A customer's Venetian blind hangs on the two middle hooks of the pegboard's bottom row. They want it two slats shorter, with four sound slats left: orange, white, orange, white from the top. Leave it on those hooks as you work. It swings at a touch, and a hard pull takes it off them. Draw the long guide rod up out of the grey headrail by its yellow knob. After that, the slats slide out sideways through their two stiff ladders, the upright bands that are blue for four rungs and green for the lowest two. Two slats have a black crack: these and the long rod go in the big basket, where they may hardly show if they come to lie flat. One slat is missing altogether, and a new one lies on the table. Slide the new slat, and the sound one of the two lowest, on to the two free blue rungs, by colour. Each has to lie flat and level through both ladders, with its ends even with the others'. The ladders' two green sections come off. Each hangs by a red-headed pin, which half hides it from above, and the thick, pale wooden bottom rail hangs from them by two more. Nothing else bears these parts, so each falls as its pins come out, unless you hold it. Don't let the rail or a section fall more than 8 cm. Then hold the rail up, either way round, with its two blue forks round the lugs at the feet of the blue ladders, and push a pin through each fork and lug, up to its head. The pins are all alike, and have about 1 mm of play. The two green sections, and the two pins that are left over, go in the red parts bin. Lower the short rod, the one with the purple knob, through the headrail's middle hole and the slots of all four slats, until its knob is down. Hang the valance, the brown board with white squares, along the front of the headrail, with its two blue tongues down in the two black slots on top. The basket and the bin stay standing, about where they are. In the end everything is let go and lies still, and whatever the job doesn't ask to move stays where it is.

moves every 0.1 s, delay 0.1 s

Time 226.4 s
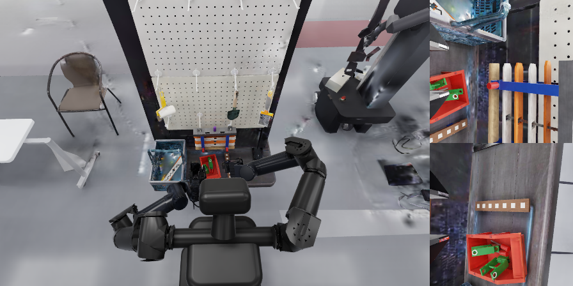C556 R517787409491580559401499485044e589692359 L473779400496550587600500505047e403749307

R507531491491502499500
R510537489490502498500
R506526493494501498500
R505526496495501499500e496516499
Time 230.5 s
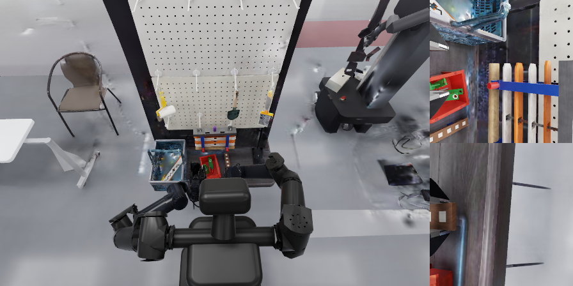C556 R521833416495591542401500489030e571722357 L473779400496550587600500505047e403749307

hold
hold
hold
R500488491502500500490
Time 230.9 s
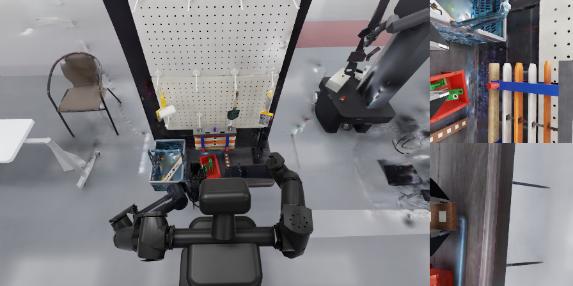C556 R521833416495591542401500489030e573721357 L473779400496550587600500505047e403749307

R499475483503501500490
R495475487
R490480485507499502490
R490483476513500501490
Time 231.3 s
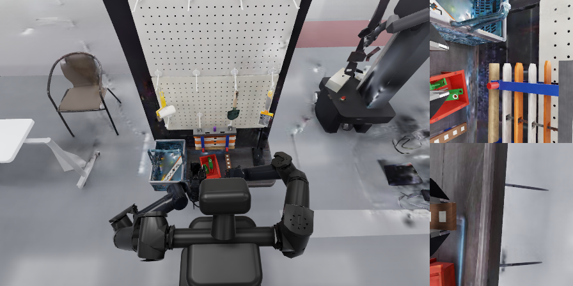C556 R521825411496588548401501490030e580719356 L473779400496550587600500505047e403749307

R489489466512500502490
R488490464512500502490
R489487466514500502490
R490492471510500502490e505518488
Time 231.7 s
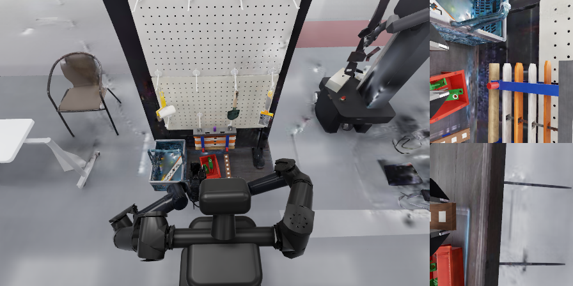C556 R517819398495576565400502491030e584723353 L473779400496550587600500505047e403749307

R491490479512500502490e500519489
R489482486517502502490
R486482487518501502490
R486482491518500502490
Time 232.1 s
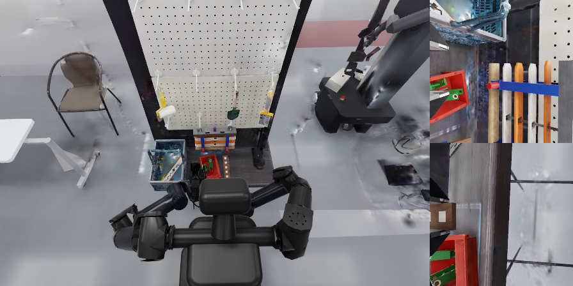C556 R514813392495559580400501492030e582730349 L473779400496550587600500505047e403749307

R489481497519501502490
R489480499519501502490
R488480500519500501490
R489480501519500501490e491519486
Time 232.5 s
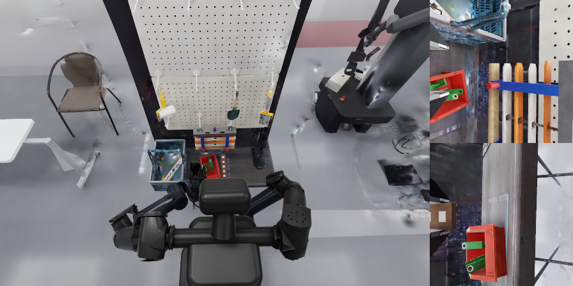C556 R510804391495534594400501494030e577736346 L473779400496550587600500505047e404750307

R489482501517501502490e496520484 L513497495
R494485501514503502490 L527495489
R494488502510501501490 L528495489e523516498
R494492501506500501490e502510489 L529494490e525516496
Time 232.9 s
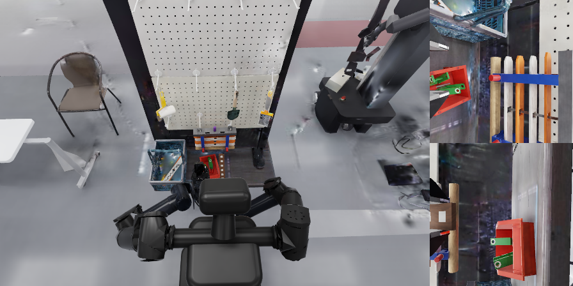C556 R507798391495514599400501495030e574742342 L480778398496549587600501504047e409753308

R496493501505500501490e506512486 L530494488
R499495501504501501490 L537493485
R499496502503501501490 L526495490
R499497502 L523496492e524511494
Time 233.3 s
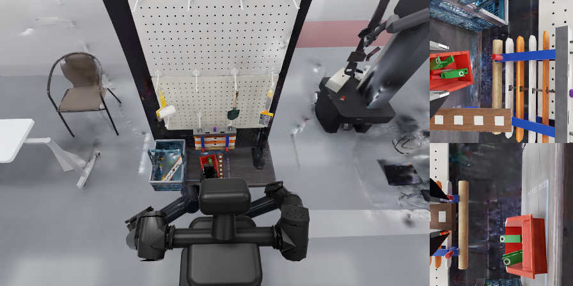C556 R507797391496509600400501496030e575745338 L492776393496550587600500505047e419758307

R497498500e506508489 L521496492e526512490
R498497501e508509487 L523498490
L518498492
R499498501 L514498494
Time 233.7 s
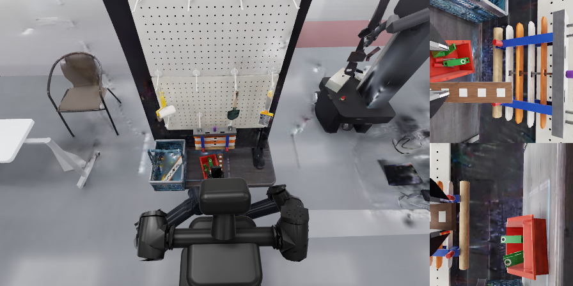C556 R507797391496509600400501496030e576747336 L499774390496549587600500505047e427762305

R498498501 L510498496e515506490
Re506506490 L508499497e515506488
Re507507488 L507500496
R502502499 L507499496
